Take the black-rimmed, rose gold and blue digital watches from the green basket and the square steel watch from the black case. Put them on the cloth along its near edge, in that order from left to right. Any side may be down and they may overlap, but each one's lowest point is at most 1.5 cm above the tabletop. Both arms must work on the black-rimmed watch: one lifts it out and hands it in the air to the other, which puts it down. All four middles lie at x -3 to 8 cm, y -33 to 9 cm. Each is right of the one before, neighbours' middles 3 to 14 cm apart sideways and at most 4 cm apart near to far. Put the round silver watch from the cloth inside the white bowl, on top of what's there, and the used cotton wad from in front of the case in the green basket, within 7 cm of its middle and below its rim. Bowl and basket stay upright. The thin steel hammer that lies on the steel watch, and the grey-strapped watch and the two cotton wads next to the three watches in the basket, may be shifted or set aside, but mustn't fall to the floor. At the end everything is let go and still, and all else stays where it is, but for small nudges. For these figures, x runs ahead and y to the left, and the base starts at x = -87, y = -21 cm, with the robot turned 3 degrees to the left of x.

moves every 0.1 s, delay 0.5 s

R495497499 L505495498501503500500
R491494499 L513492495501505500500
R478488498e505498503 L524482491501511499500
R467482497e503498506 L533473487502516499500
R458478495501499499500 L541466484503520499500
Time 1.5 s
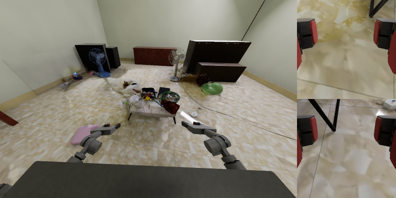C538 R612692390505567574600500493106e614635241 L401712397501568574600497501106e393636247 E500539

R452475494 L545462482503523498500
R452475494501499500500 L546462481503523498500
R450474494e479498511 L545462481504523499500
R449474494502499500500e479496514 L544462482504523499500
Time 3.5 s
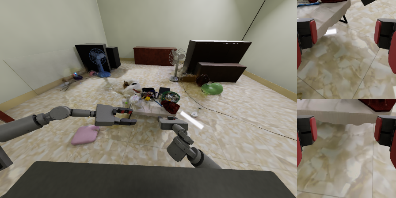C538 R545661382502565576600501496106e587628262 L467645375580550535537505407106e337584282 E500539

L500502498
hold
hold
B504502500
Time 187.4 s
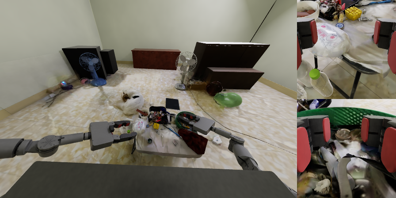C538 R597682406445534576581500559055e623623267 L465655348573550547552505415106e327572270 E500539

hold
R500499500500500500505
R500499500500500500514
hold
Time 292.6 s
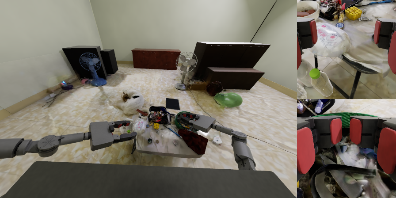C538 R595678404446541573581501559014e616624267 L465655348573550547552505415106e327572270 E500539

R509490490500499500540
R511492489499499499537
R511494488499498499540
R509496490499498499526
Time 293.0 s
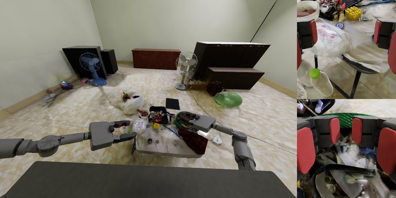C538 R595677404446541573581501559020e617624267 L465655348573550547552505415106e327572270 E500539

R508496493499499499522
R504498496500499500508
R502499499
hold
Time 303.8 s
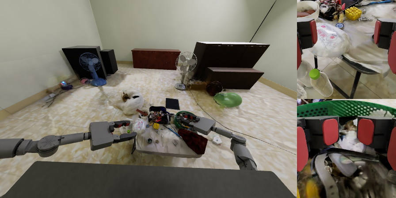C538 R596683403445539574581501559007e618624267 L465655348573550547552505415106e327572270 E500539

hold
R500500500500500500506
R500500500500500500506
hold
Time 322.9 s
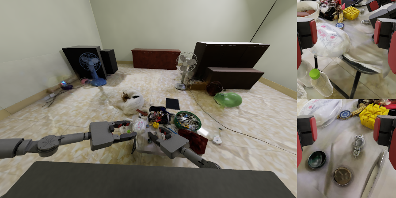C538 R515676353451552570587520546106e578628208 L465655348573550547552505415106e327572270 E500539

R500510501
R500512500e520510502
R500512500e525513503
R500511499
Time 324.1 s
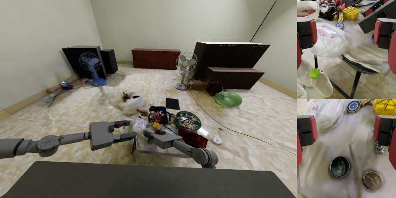C538 R507678354453563563588535531106e572629220 L465655348573550547552505415106e327572270 E500539

R503500496500490500500
R504500495500488500500
R504499495500487500500
R506499495500486500500
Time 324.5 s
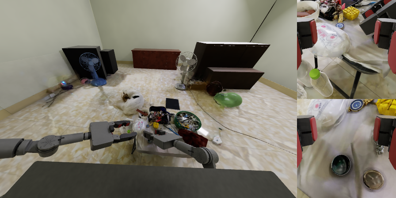C538 R507678353450562560587535536106e576631222 L465655348573550547552505415106e327572270 E500539

R506499495500486500500
R505499495500486500500
R506499496500486500500
R506498497500488500500
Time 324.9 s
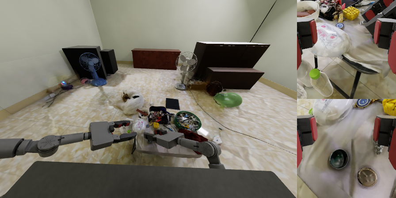C538 R507678351442562552580534549106e588635231 L465655348573550547552505415106e327572270 E500539

R506499497500489500500e507495525
R505499498500491500500e504495520
R505498499500493500500
R504499499499495500500
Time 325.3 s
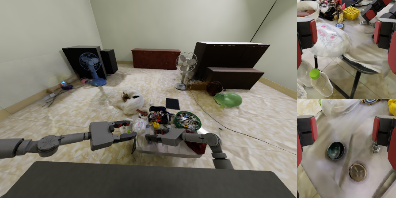C538 R510679349432562539569534564106e597635243 L465655348573550547552505415106e327572270 E500539

R503499500
R502499500
hold
R502493500
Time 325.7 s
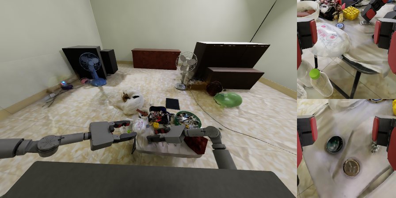C538 R511679348427562529558534574106e600633252 L465655348573550547552505415106e327572270 E500539

R502486501
R504487503505503500500
R508489506510506500500
R512498507514511501500
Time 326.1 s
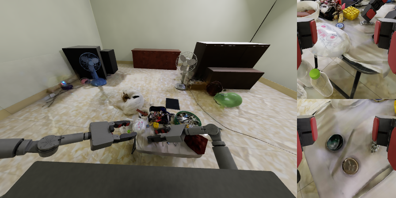C538 R512679348426562526556534575106e601632254 L465655348573550547552505415106e327572270 E500539

R515504509518514501500
R516505510519515500500
R516507508519516500500e483488418
R513506508517514501500e484484433
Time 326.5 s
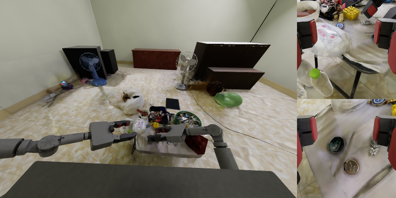C538 R513675348428562531559532575106e601633250 L465655348573550547552505415106e327572270 E500539

R512505507515512501500
R510503506510509501500
R508502504506506501500
R503499502503502500500
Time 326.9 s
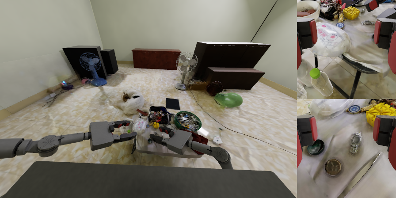C538 R520677352438550560574512567106e599634221 L465655348573550547552505415106e327572270 E500539

R502498501
hold
hold
hold
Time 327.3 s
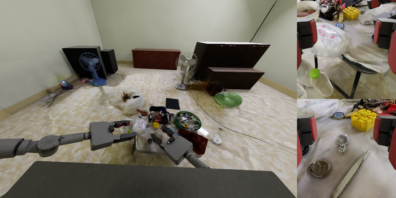C538 R524679354448537577583501556106e595630203 L465655348573550547552505415106e327572270 E500539

R497498500498501501500
R494498499496502502500
R487495499490504503500
R481493498485506504500
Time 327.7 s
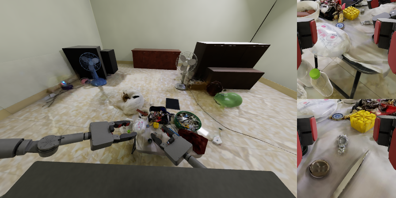C538 R524679354448536577583501555106e595629202 L465655348573550547552505415106e327572270 E500539

R476493497481508504500
R473492497479509505500
R477493498481509505500e451482523
R478491499483508505500e483500528
R486495500489505502500
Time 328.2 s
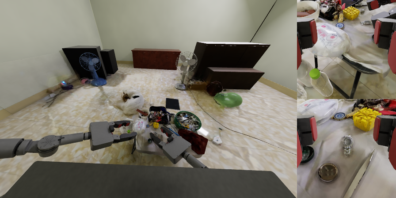C538 R520678354450542576586510551106e584627202 L465655348573550547552505415106e327572270 E500539

R493496501494502501500
R496502500e510509509
R499507501e519513504
R501511500
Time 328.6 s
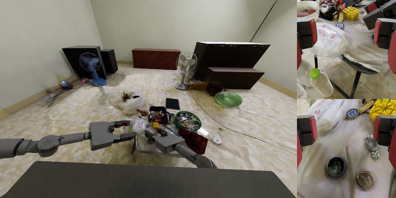C538 R509674353454559567589531534106e559620210 L465655348573550547552505415106e327572270 E500539

R501511500
R501509501e520511503
R500508501e524513505
R500504500
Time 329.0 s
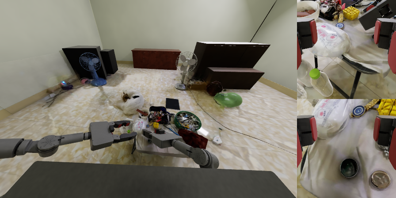C538 R505674353455563563589535528106e560622216 L465655348573550547552505415106e327572270 E500539

hold
hold
R500500499500499500500
R501500499500496500500e525512513
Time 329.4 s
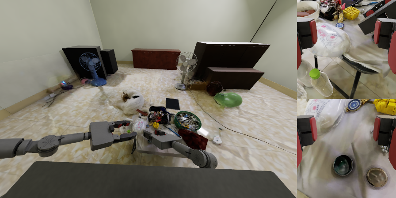C538 R506678354455563564589535528106e566626217 L465655348573550547552505415106e327572270 E500539

R502500498500494500500e532515518
R502499497500492500500
R502500496500490500500
R503500495500488500500
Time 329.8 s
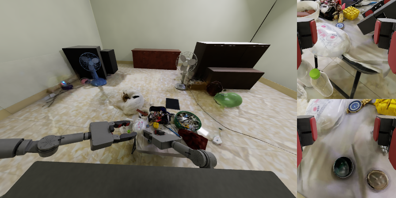C538 R506678354455562564589535529106e570628218 L465655348573550547552505415106e327572270 E500539

R504499495500487500500
R504500495500486500500
R504499496500485500500
R504498495500485500500
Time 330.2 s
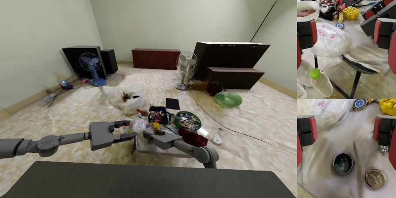C538 R506678352449562559586535538106e580632224 L465655348573550547552505415106e327572270 E500539

R506499495500485500500
R506499496500486500500
R506498498500486500500
R505499498500487500500
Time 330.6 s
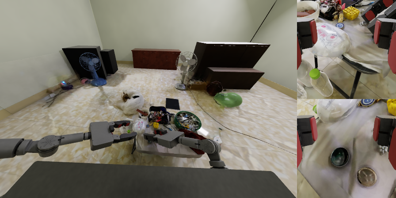C538 R507678350438562548577534554106e590635235 L465655348573550547552505415106e327572270 E500539

R505499498500490500500
R504498498500492500500
R503499498500493500500
R502499499500496500500
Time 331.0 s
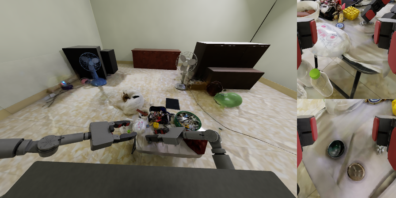C538 R509679349430562534564534569106e598634247 L465655348573550547552505415106e327572270 E500539

R501499500500498500500
hold
hold
R501493500
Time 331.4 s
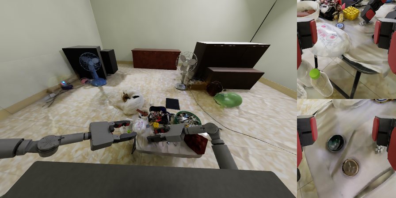C538 R511679347426562524553534578106e602632257 L465655348573550547552505415106e327572270 E500539

R501486500
R504487502504503501500
R506490506509506501500
R510499508514511502500e495514438
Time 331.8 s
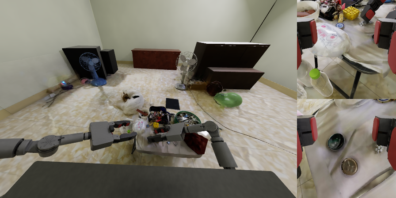C538 R511679347425563521551534579106e603631259 L465655348573550547552505415106e327572270 E500539

R512505509518515502500e490512416
R514507510520516502500
R513507509520515503500
R513506510517514503500
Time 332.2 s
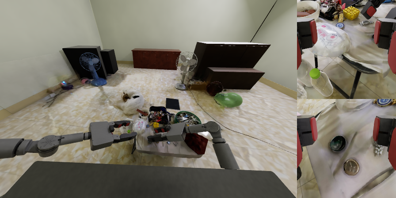C538 R512675347425562525553532579106e603632254 L465655348573550547552505415106e327572270 E500539

R512508506514513502500
R508504506510509502500
R505502504506505501500
R503499503503502501500e492497494
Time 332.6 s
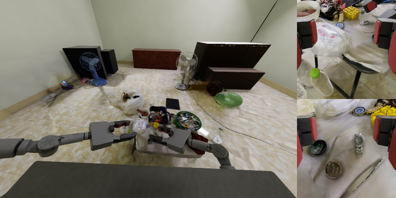C538 R518677352433549556569512572106e599635225 L465655348573550547552505415106e327572270 E500539

R501498501e493498497
R500498500
hold
hold
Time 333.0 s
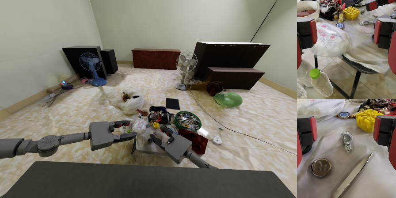C538 R522681354442536573578501562106e594631206 L465655348573550547552505415106e327572270 E500539

hold
R499502501500500499479
R497504503500499499479
R497507503500499500487
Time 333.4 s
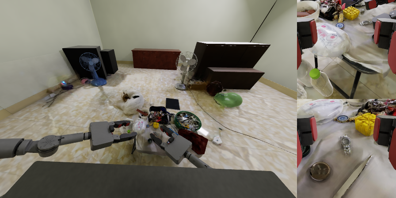C538 R521679355442534574579501561106e592630205 L465655348573550547552505415106e327572270 E500539

R497507504500499501482
R497508503500499500493
R498507503500500500509
R499508502500500500506
R498507502
R499504501500500500515
